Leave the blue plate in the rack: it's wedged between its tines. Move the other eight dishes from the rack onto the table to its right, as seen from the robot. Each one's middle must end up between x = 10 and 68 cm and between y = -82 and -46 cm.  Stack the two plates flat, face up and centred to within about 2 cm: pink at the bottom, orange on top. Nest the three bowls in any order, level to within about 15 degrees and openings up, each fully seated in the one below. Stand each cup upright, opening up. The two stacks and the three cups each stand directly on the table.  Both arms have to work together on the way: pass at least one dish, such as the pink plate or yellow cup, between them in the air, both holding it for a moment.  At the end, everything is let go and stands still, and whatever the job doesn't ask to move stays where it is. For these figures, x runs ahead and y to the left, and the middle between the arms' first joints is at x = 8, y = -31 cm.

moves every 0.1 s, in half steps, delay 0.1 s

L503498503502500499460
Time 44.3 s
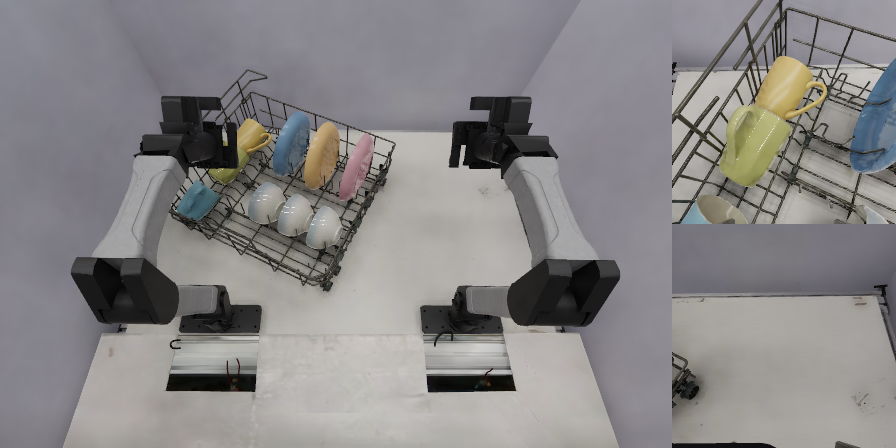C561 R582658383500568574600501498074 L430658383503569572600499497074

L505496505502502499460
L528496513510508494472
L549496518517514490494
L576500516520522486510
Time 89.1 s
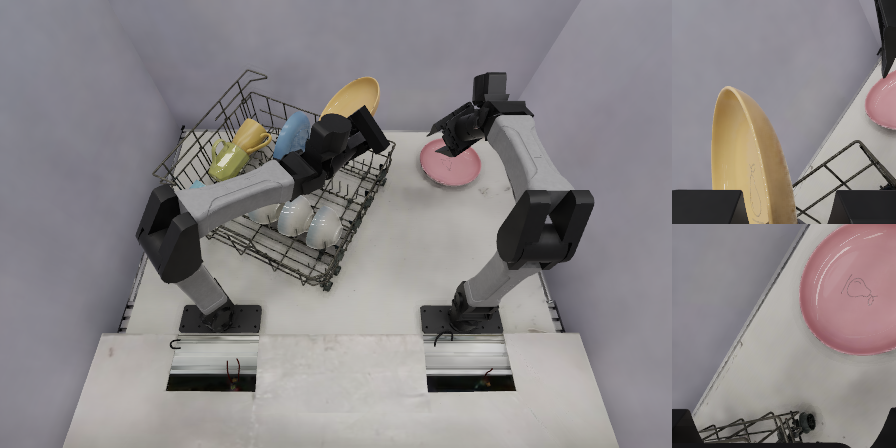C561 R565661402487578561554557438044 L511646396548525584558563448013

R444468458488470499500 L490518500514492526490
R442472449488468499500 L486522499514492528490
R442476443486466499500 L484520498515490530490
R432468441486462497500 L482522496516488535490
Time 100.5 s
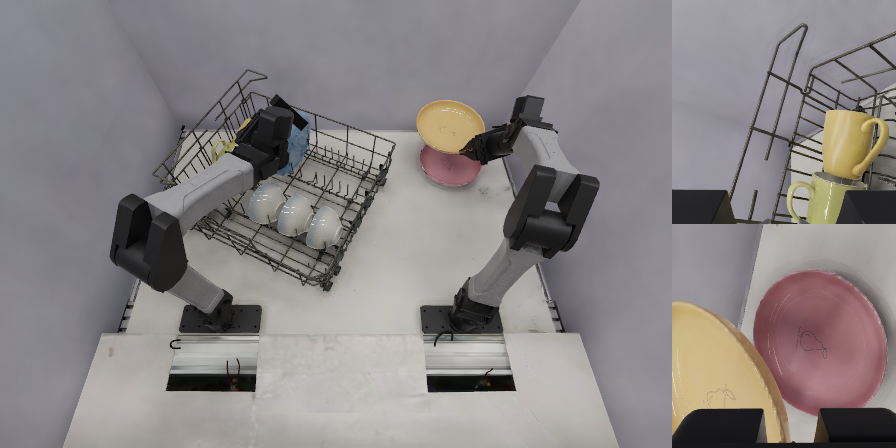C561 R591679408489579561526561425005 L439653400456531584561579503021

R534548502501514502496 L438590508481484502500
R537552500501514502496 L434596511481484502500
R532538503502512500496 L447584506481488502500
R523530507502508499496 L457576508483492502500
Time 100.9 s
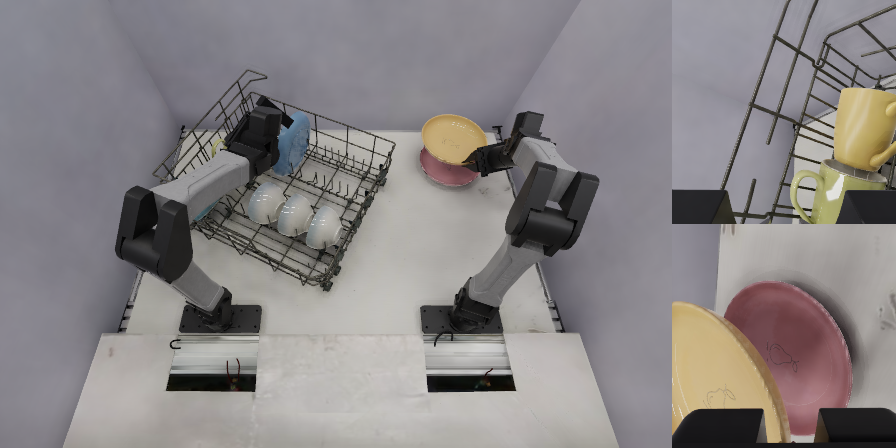C561 R596689406490581557519558421005 L429660402447534578561579507021

R514522511507504497496 L465566510485496503500
R514522511507504497496 L466566515485498501500
R510522509505504497496 L467564511485498503500
R510516509 L470560507485498505500
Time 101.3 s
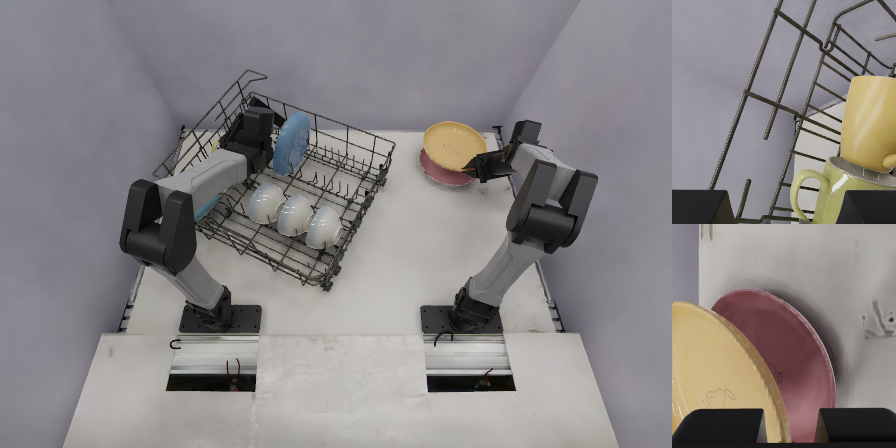C561 R597694405491582557518557420005 L424664405445535575562578509021

R510510509505504497496 L476554505485500505500
R510502511507504497496 L481550502485502505500
R511504507503504497496 L484548498485502505500
R510506502500504498496 L489546495485502505500
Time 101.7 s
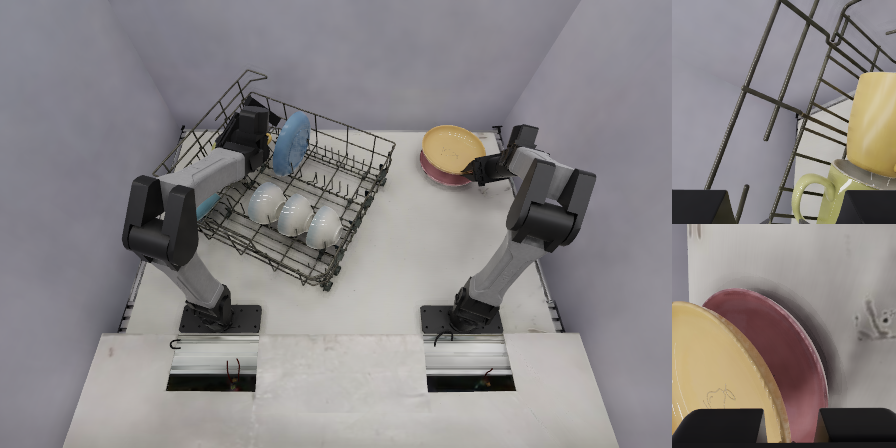C561 R597697404491582557517557420005 L421666407443535575562578510021

R511510498499504498496 L491548494483504504500
R509510496497502497496 L492548492483502504500
R509508498 L491544494485502505500
R510504500 L489540493486502507500
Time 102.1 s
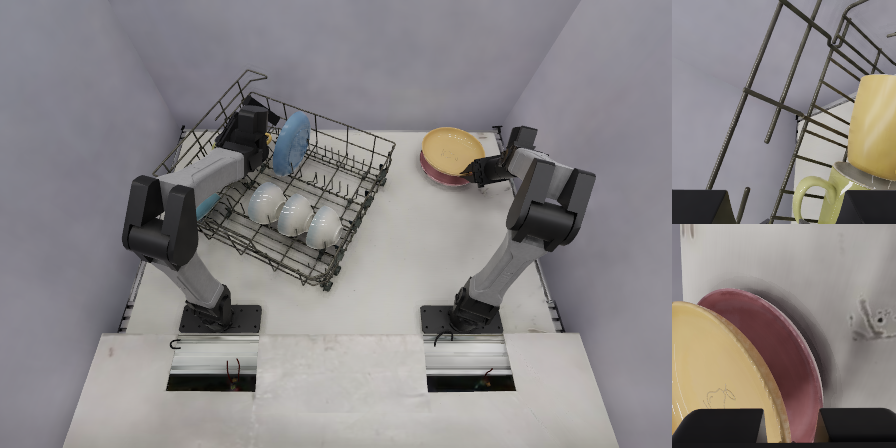C561 R597698404491583556517556419005 L421666407444535575562578510021

R510500500 L489540493486500507500
R508498502 L490542491484500507500
R508498502 L490544489484500507500
R510498502 L488544489482500506500
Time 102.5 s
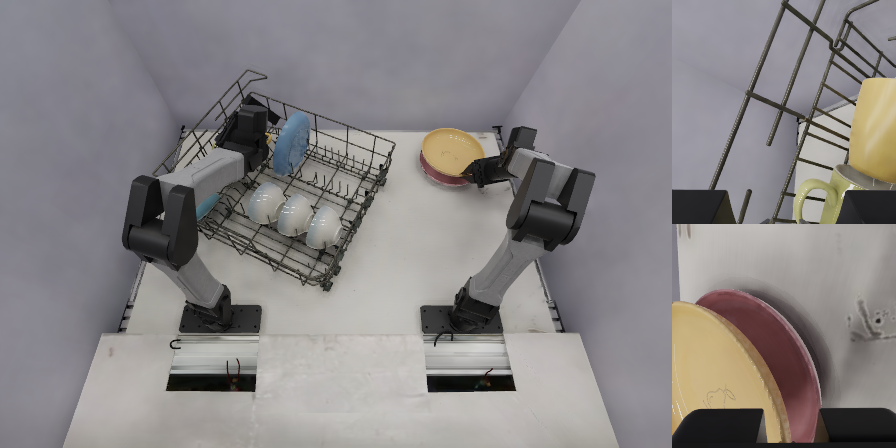C561 R597699404491583555517556419005 L421665407444534576562578511021

R508498500 L488544489484500507500
R508498502 L488544489484500507500
R508498502 L488544489484500507500
R508498502 L488544489482500506500
R508498500 L488544489482500506500
R508498502 L490542489485500505500
R508498502 L490538489485500505500
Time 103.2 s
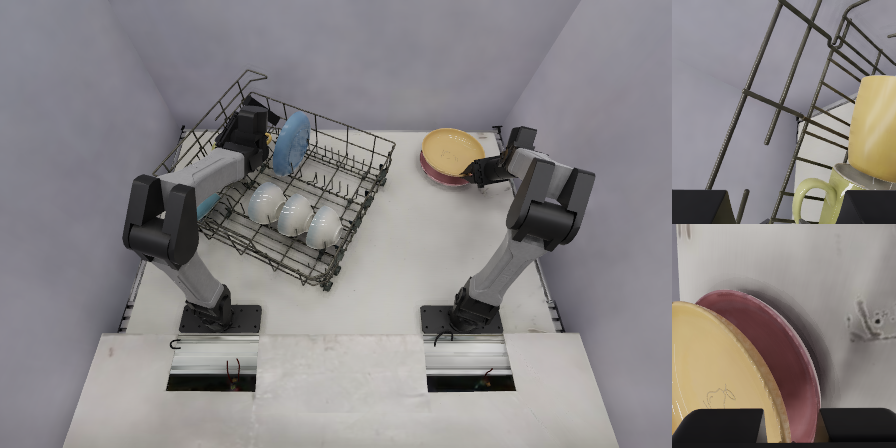C561 R597699404491583555517556419005 L421666407444534575562578511021

R508498502 L490536489485500505500
R508498502 L492536490485500505500
R508498502 L492536490485502505500
R506498501 L492536490486502505500
R504496501 L492536490486500505500
R501496502 L492534490486500505500
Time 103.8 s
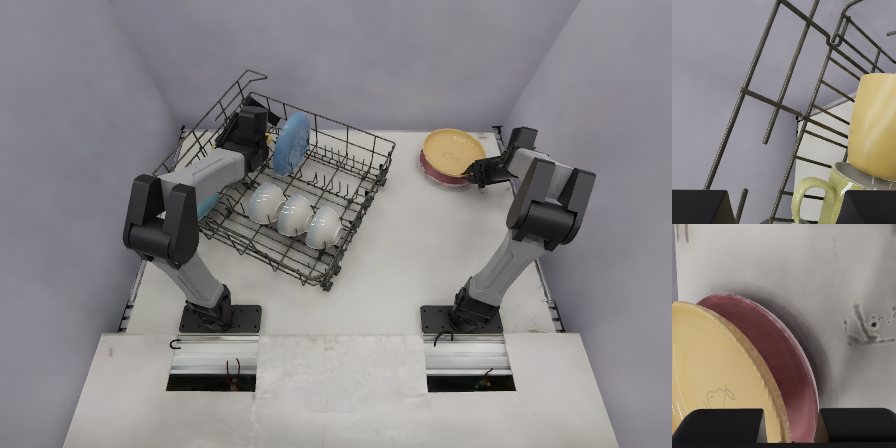C561 R598699404492583555517555418005 L421666407444535575561578510021

R501496502 L492532492487500503500
R501496502 L492532492487500503500
R501496502 L492532492487500503500
R501496502 L494532492487500503500
R501496502 L494532492487500503500
R501496502 L494530490489502504500
R501496502 L494526490489502504500
